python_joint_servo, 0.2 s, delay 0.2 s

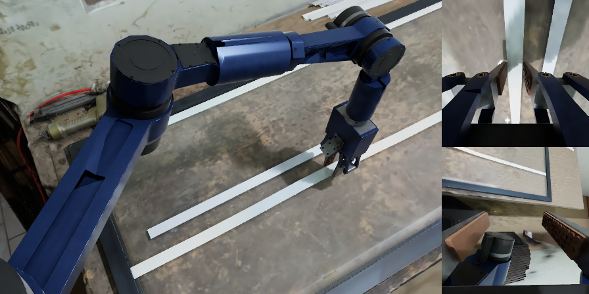R joints -82 78 148 -105 149 -37, 237 -501 324, 55 7 -83, 51 -81 28, 75. L joints 0 88 -49 82 -74 -2, 427 38 42, 0 0 -100, 85 52 0, 24. Camera 9 241 754, 54 7 -84, 7 -100 -4
right.servo_j([-1.433, 1.365, 2.586, -1.833, 2.597, -0.637])
right.gripper.move(0.075)
left.servo_j([0.003, 1.543, -0.856, 1.428, -1.298, -0.029])
left.gripper.move(0.024)

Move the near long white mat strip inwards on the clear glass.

right.servo_j([-1.476, 1.355, 2.579, -1.797, 2.558, -0.612])
left.servo_j([0.032, 1.555, -0.830, 1.438, -1.283, -0.013])
left.gripper.move(0.020)
